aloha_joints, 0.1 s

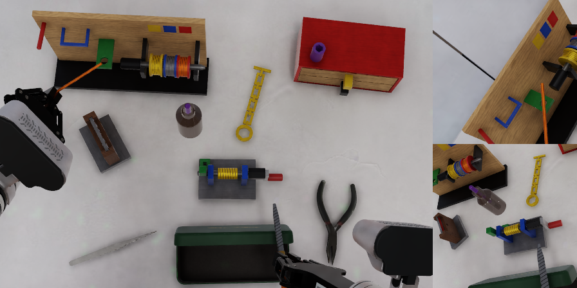R joints 25 79 -160 -130 8 50 103, 227 -59 117, 36 49 -80, 4 -86 -51, 12. L joints 9 -119 92 108 156 49 -124, 421 263 130, 77 -9 -63, -56 -57 -60, 3. Camera 157 26 916, 26 2 -96, 7 -100 0
[0.165, -2.085, 1.606, 1.879, 2.718, 0.848, -2.163, 0.05, 0.444, 1.372, -2.793, -2.275, 0.131, 0.874, 1.798, 0.19]

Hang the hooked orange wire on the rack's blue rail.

[0.237, -2.104, 1.737, 1.762, 2.788, 0.494, -2.174, 0.02, 0.555, 1.340, -2.893, -2.280, 0.055, 0.867, 1.546, 0.00]
